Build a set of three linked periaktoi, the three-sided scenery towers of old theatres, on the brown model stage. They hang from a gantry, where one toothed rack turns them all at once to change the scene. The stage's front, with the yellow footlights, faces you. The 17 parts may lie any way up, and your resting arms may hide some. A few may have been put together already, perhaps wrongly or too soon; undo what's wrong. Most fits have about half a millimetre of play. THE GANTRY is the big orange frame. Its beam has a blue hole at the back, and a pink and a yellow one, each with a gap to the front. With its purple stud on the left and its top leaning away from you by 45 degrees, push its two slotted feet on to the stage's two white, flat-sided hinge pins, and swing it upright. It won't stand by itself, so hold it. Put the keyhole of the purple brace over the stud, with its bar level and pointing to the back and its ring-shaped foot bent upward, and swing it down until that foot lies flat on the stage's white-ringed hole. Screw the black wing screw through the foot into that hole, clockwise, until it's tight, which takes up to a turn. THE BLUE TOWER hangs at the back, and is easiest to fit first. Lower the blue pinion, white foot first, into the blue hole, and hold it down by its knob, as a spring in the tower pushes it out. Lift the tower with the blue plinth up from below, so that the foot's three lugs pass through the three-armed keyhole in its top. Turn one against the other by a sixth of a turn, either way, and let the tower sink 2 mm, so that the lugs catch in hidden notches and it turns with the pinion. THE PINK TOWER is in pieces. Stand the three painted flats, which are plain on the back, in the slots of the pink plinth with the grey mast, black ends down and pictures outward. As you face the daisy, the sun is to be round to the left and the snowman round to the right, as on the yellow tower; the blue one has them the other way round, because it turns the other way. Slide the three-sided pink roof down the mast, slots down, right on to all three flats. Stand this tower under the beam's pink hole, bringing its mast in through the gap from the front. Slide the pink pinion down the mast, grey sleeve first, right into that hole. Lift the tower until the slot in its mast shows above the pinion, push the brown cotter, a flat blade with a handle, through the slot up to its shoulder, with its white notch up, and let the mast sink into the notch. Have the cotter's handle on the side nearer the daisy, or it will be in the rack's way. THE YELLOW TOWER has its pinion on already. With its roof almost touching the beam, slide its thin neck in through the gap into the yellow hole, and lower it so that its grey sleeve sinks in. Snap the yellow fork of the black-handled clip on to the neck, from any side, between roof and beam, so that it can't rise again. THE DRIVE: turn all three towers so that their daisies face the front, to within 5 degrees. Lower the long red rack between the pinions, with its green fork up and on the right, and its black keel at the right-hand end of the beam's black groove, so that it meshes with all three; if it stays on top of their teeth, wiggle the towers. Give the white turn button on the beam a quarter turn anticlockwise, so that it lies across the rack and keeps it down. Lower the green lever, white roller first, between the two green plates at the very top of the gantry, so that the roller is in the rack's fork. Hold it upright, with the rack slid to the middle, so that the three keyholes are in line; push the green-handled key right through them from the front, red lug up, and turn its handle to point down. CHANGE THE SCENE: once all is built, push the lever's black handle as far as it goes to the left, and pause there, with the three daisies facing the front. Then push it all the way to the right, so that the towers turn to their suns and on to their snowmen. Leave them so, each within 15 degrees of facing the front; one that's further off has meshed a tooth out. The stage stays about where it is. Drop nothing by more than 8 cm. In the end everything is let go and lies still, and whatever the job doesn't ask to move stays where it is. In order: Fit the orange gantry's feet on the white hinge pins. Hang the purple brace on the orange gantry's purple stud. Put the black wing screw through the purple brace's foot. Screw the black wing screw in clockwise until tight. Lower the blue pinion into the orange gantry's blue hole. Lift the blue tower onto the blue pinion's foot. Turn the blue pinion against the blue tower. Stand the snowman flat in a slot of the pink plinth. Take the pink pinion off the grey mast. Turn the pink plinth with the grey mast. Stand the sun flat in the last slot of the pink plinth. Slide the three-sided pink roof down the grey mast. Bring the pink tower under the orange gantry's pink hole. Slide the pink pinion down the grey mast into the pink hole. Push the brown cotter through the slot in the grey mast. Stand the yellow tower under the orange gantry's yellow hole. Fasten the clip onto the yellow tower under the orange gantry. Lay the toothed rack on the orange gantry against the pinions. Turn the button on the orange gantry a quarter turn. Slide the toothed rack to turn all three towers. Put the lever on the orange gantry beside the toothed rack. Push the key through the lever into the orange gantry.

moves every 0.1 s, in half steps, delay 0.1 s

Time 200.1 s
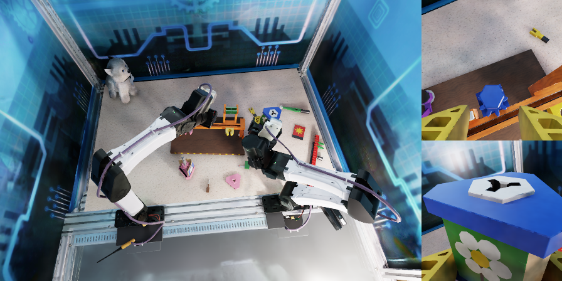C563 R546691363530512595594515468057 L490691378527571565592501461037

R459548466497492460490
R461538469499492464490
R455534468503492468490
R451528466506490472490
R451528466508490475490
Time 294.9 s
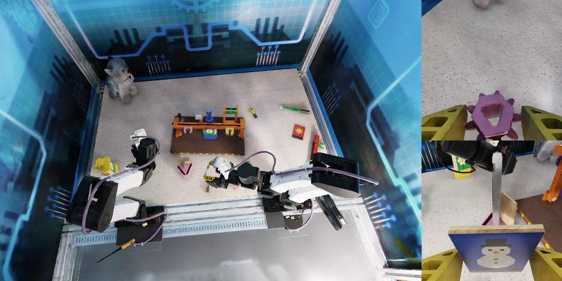C563 R489719325410527535536499593051 L415731366465549580592500540041

L502528498498506496500
L500526498498506496500
L498528498498506496500
L500524496500506496500
L502520498500506496500
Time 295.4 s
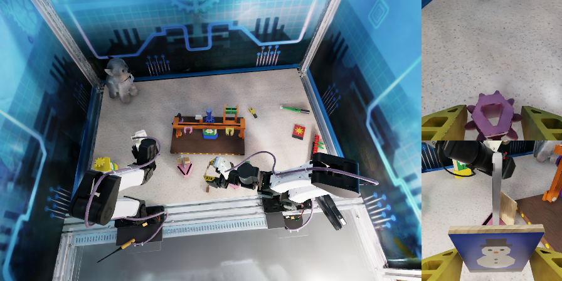C563 R489719325410527535536499593051 L414734366464551578591502540041

L504514498503508494500
L504510500503508494500
L504510498503508494500
L506512499502506496500
L506508501502506496500
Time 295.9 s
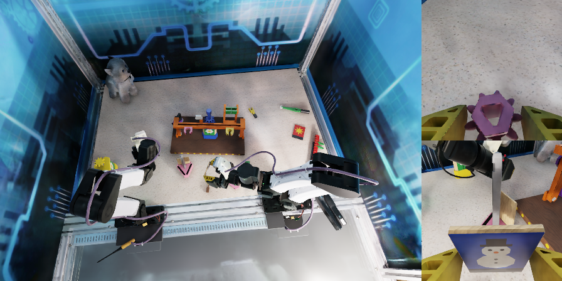C563 R489719325410527535536499593051 L414736366465552578592502540041

L506502504504504496500
L503494506506502497500
L502496504
hold
hold
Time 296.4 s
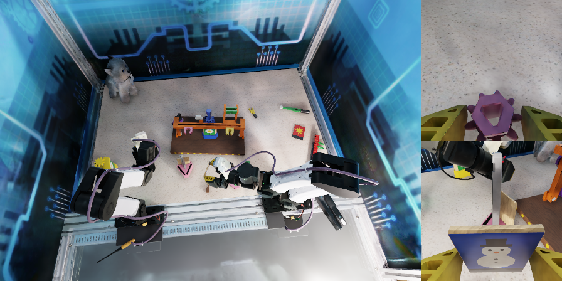C563 R489719325410527535536499593051 L415736366468551580593499538041

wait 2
L499496506502500500500
L501492514506502499500
L501494516506502499500
L500498518
L502500518
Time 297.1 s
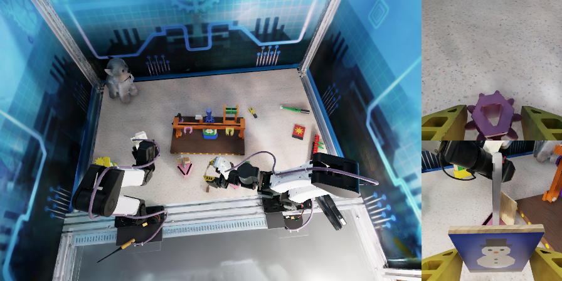C563 R489719325410527535536499593051 L414737367468550581593499538041

L502500518
L502498520502502500500
L500496522
L500494524
L502494526
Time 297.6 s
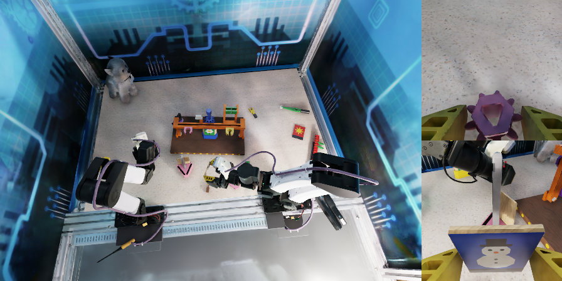C563 R489719325410527535536499593051 L414740368468552579593500537041

L504490526506500499500
L506486527508500499500
L506486525508500499500
L504490522506500499500
L504496518
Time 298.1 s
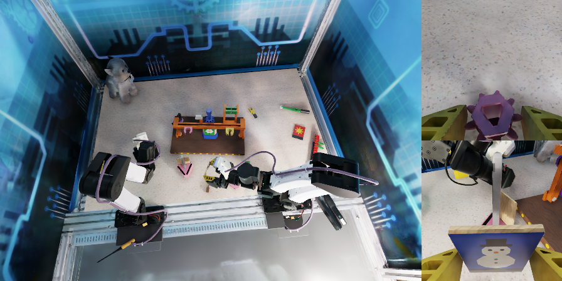C563 R489719325410527535536499593051 L413742368468552579593501537041

L503500516502500500500
L503500514
L503500510
L503500510
L501500508
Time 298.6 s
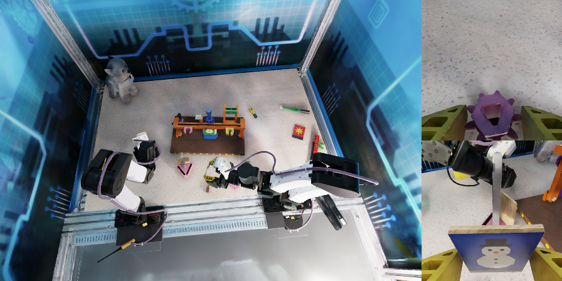C563 R489719325410527535536499593051 L414742369468551580593500537041

L501500508
L501500508
L501500508
L501500506
hold
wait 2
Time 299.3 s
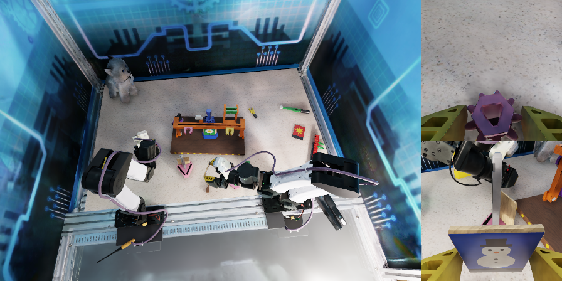C563 R489719325410527535536499593051 L414742370468551580593500537041

hold
hold
L500500498500500500522
L500500498500500500522
L500500500500500500512
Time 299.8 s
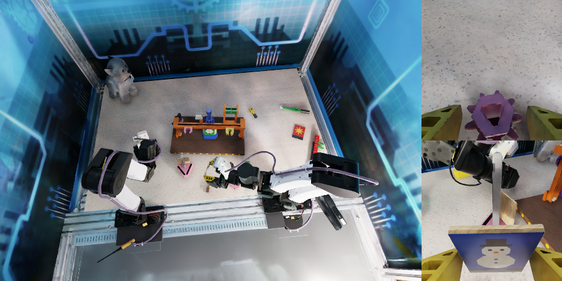C563 R489719325410527535536499593051 L414742370468552579593500537055

hold
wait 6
L497502484490500503500
L495506469477500506500
L498482474484500505500
L501454486494500501500
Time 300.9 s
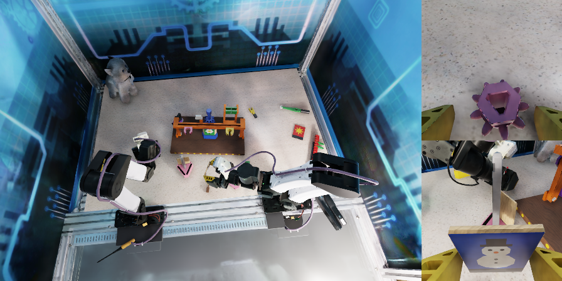C563 R489719325410527535536499593051 L413743368467556576593503537062

L501460484494502503500
L502474478486504505500
L510476481479510508500
L519468488477518510500
L536456499477528512500
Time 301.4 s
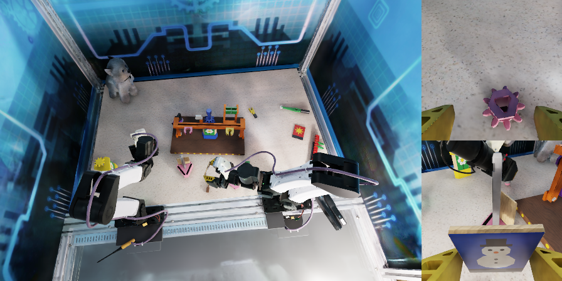C563 R489719325410527535536499593051 L413735367467558574593507536062

L548458502475536512500
L554466499471542514500
L557472493469544513500
L557476487469546513472
L558476483469546513472
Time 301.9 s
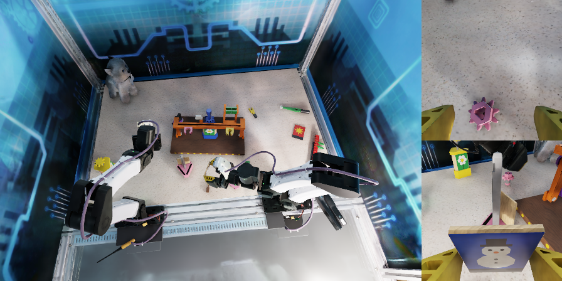C563 R489719325410527535536499593051 L421726370477565572597518515055

L556476477469548513486
L556474475469548513500
L557476469469550513500
L555478465469550511500
L554482458467550511500
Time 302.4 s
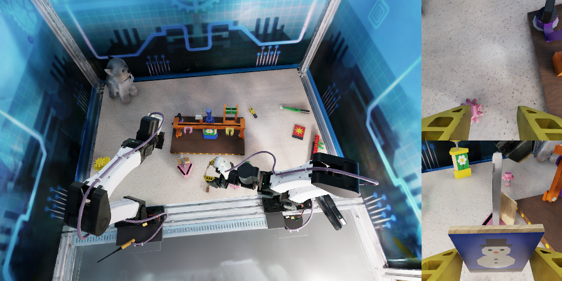C563 R489719325410527535536499593051 L431719369489575566595527485034

L552484454467550511500
L552486450465550511500
L551488448465550511500
L547488442465550509500
L545486438465552507500
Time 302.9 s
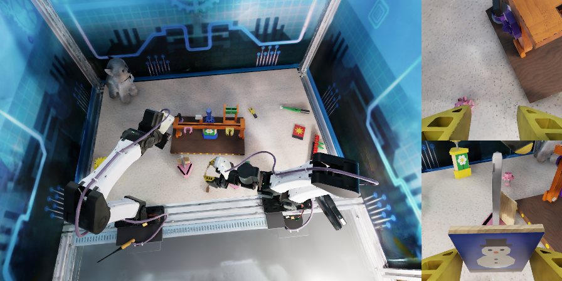C563 R489719325410527535536499593051 L441712365500583555585529456034

L544484433465552507500
L544482431465552507500
L542480425465554505500
L541480421466554503500
L537480417466552503500
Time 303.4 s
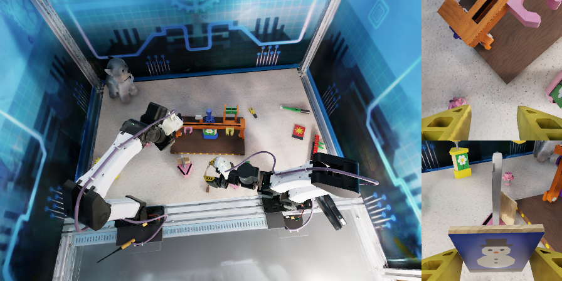C563 R489719325410527535536499593051 L449706357510590541566525429034

L537480415464552501500
L535480415466552501500
L534478413466552499500
L537480421470550495500
L540480429474548494500
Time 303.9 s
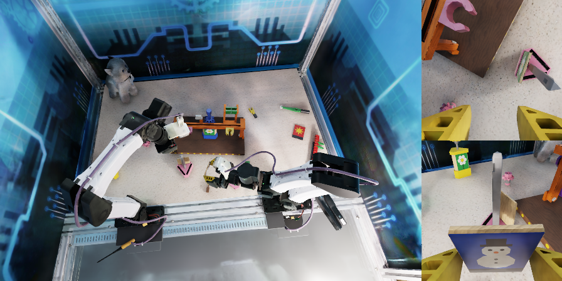C563 R489719325410527535536499593051 L456700347518595525541516410034

L531490446480534494500
L528504450482528494500
L524516454482522496500
L521518460484518497500
L513526463484512499500
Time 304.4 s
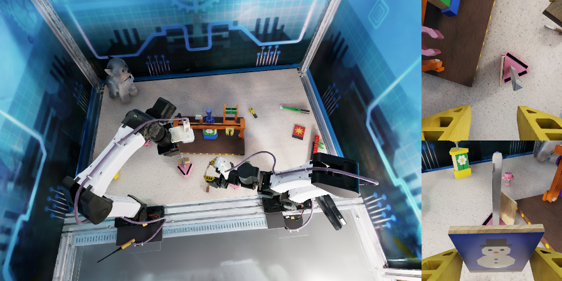C563 R489719325410527535536499593051 L461698342524596517524511404034

L507530464484508501500
L503536464482506500500
L503534466484506501500
L505534468484506499500
L507532470486506499500
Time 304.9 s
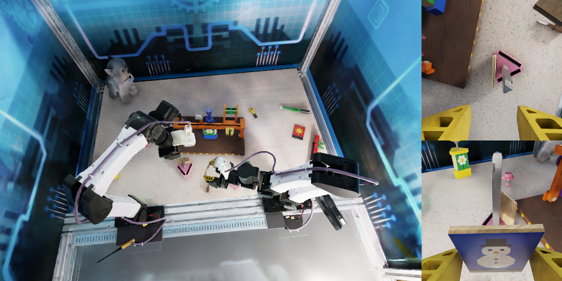C563 R489719325410527535536499593051 L461701340523597513522508403034

L508526473488504497500
L508520477490504497500
L508514479490504495500
L508512481492504495500
L508512481492504495500
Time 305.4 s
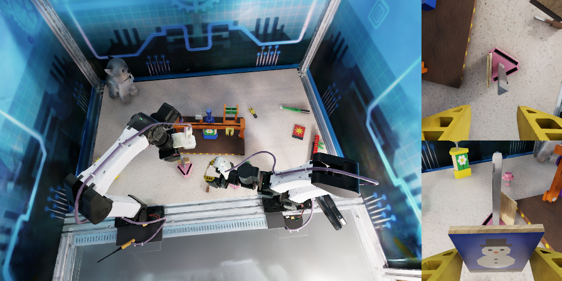C563 R489719325410527535536499593051 L461704338522597511521506402034

L508512481492504495500
L508508483492502497500
L505502488
L503500492
L500500496
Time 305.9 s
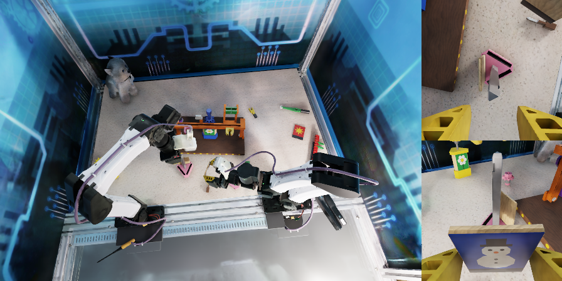C563 R489719325410527535536499593051 L462705336523597507519503402034

hold
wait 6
L505510508504500496500
L517520517506502495500
L515518517506502495500
L517518517506502495500
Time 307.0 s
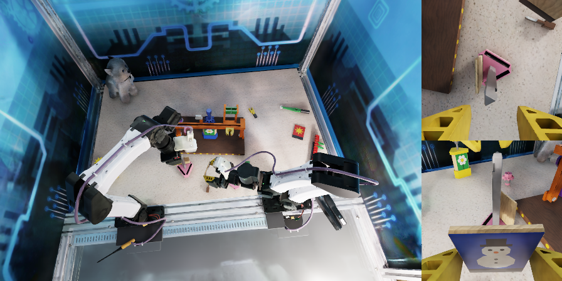C563 R489719325410527535536499593051 L463708336523597506519502402034

L515524515504500494500
L513524511
L511522509
L511518509502502498500
L509518507
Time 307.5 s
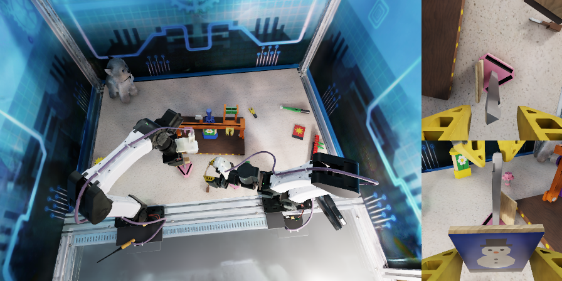C563 R489719325410527535536499593051 L464712337524597507519502402034

L508516505500500498500
L506520504500500500500
L506520504
L507516507
L507510509
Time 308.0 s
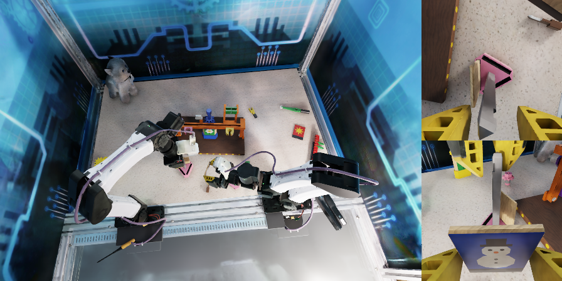C563 R489719325410527535536499593051 L464715336524597506518502402034

L507506509
L505506508
L505506508
L503506508
L503504506
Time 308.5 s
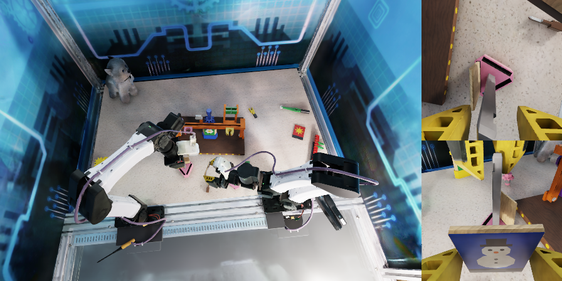C563 R489719325410527535536499593051 L464715336524597507518502402034

L502504504
L500504504
L500504502
hold
hold
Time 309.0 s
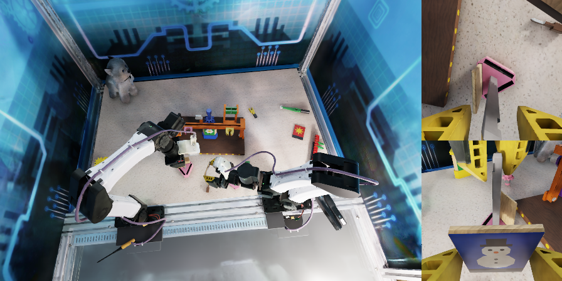C563 R489719325410527535536499593051 L465716337525597507518502402034

hold
hold
L498500500498500502466
L500500500498500502466
L500500500498500500486
L498498500500500500490
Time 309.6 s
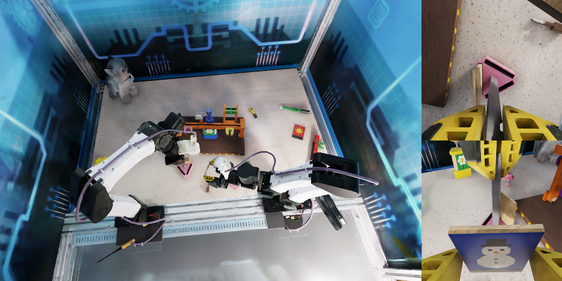C563 R489719325410527535536499593051 L465716337524597507518502402011

L498500500498500500489
L500500500500500500489
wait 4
L498490502498490502490
L496480504498480502490
L492480499498464502490
L487480493500454502490
L481482484502448502490
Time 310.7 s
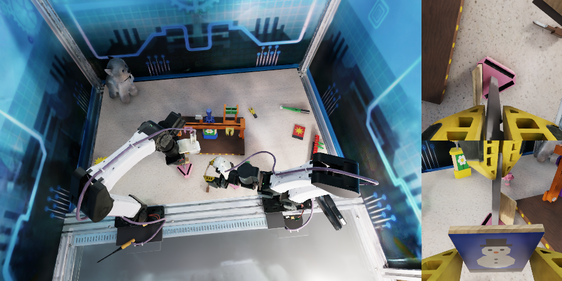C563 R489719325410527535536499593051 L465716337524597506528500404011

L476482474504444502490
L471486467506442503490
L469488465506440504490
L469492467504438504490
L467494469504436504490
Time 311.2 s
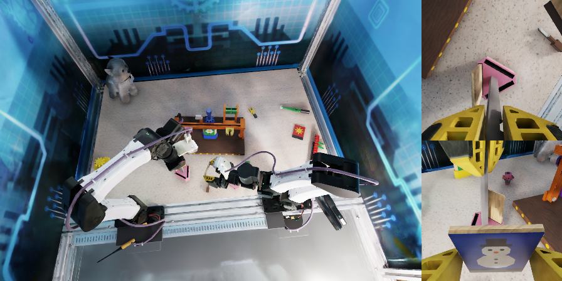C563 R489719325410527535536499593051 L463715332520597513556499417011

L464494471506436504490
L464492471506436504490
L466492471508442503490
L470492475508448503490
L471494482508458503490
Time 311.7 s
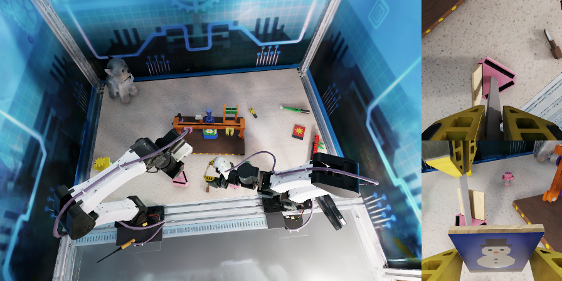C563 R489719325410527535536499593051 L460714325515597517579498439011

L477494488508470503490
L483494489510478503490
L485492489510484501490
L485496491510488503490
L480502494510488503490
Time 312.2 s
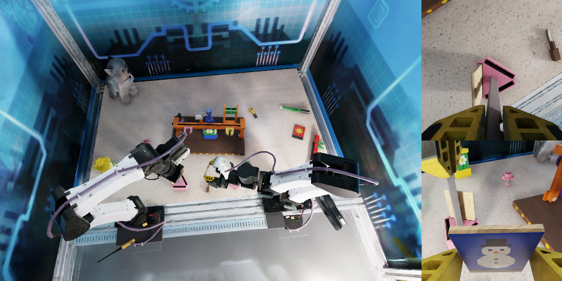C563 R489719325410527535536499593051 L459714322513597519587498451011

L480504496508490505490
L480500500510492503490
L484494505510494501490
L486492505510496501490
L486492505510496501490
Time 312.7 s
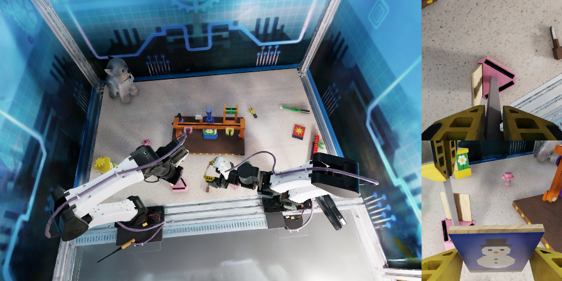C563 R489719325410527535536499593051 L458716320511598519589499454011

L486492505510496503490
L488494503508498503490
L492498503506498503490
L494500501
hold
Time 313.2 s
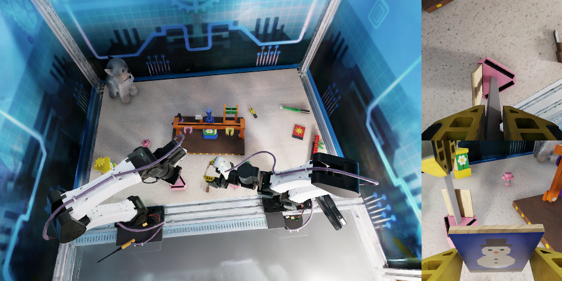C563 R489719325410527535536499593051 L457715321510597523589501455011

hold
hold
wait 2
L490500495500494500490
L483500491500488502490
L479502488500486502490
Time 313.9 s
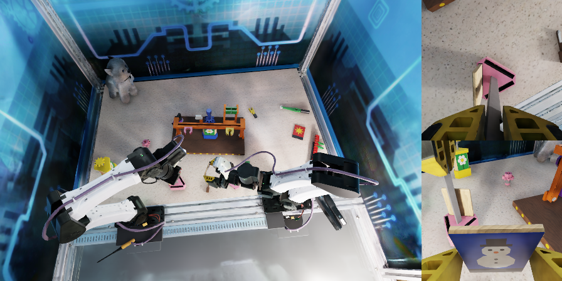C563 R489719325410527535536499593051 L456715321510597524590502457011

L483502491500488502490
L485504493500490502490
L485502491502492500490
L487502491502494500490
L491502491
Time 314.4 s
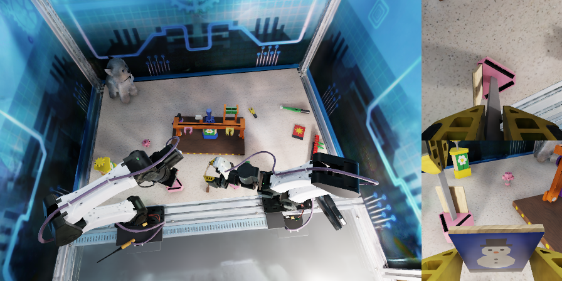C563 R489719325410527535536499593051 L453715319508597525593502462011

L492504495
L494510497
L494512497
L496508500
hold
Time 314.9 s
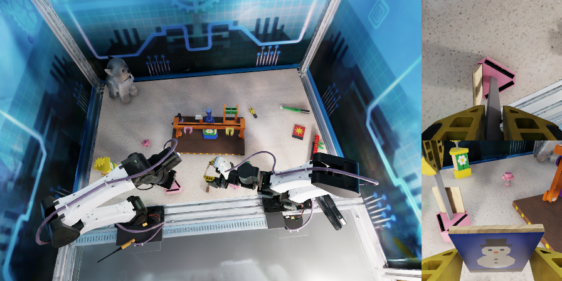C563 R489719325410527535536499593051 L451716317508597525593502463011

hold
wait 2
L502500502500500500524
L502500502500500500524
L500500500500500500519
hold
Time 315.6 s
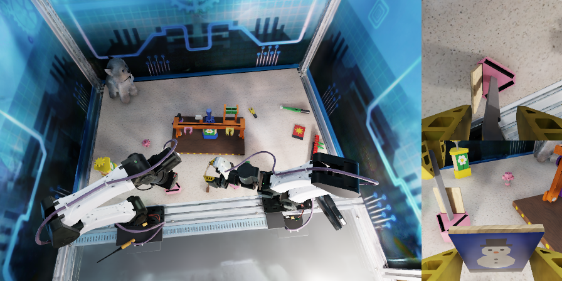C563 R489719325410527535536499593051 L451716317507597525593502463034

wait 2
R515516509491510489490 L489486489496498504500
R533532519482520478490 L476470476493498509500
R525510508472532478490 L498446480498510498500
R512484499465544481490 L527426490505524484500
R504476476463550483490 L545434518508530479500
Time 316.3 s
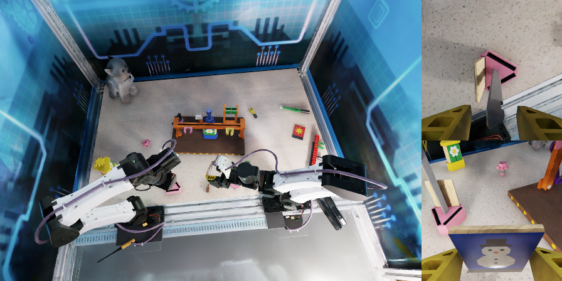C563 R490719325414535538542503591051 L450712316507597524593503462034

R513492463461556483490 L553450537506534478500
R525512466468556477490 L551464557506534482500
R528518474478554476490 L558468577508534481500
R525516488486550477490 L561468579510534481500
R518512496494546477490 L555468587514532479500
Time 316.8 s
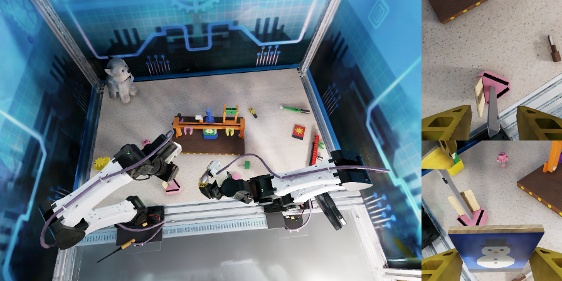C563 R486712313424547545559519579051 L454706324515595526587500451034

R514502501500542480490 L546468592516530479500
R508494501504540482490 L540466602518526479500
R512498505505534484490 L539468584516524481500
R505496508507534485490 L533470585518524481500
R501496510511534483490 L525470588520524482500
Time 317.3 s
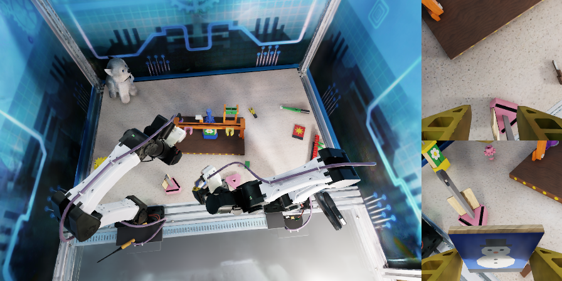C563 R483709308436555554572519566051 L457705339521594528582499443034

R491488507513534483490 L515470604522522482500
R501492508513528485490 L521472588519520484500
R503494514515530483490 L515474588519520486500
R499496516518532481490 L506476591519520486500
R487494513520534480490 L493478604521516486500
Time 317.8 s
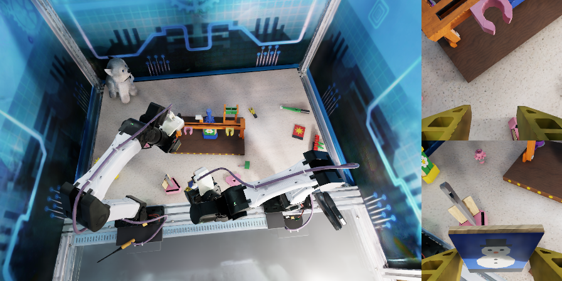C563 R477706306447557562582516555051 L455705352525592532579500439034

R499498514520528482490 L499478586519516488500
R498500520524530482490 L495482582517512489500
R494498528528534478490 L487486583515508489500
R488498527528534480490 L481490581513504489500
R479508530532536479490 L482492575513506489500
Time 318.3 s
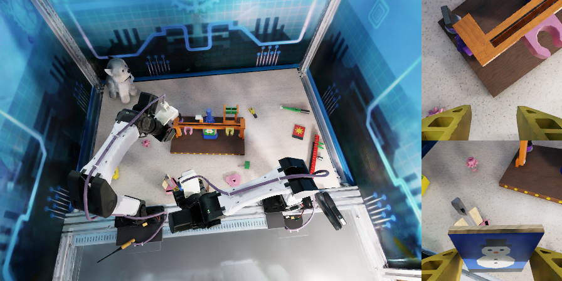C563 R468704305460557572590511541051 L448706365525591535580502439034

R477516534538540475490 L486488569515508489500
R467532533540536475490 L499482556515510489500
R473550534540530473490 L510478545515510489500
R493546538536524473490 L517478534513510489500
R495546538534518475490 L517476532511510489500
